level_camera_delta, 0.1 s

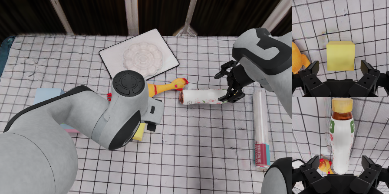R 286 751 331, -42 91 -2, 4 0 -100, 85. L -33 743 193, 0 100 -1, -23 -1 -97, 85. Camera 857, 1 93 36, 100 -1 0

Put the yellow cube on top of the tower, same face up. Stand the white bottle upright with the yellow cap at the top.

R500500500 L500504498501500499501
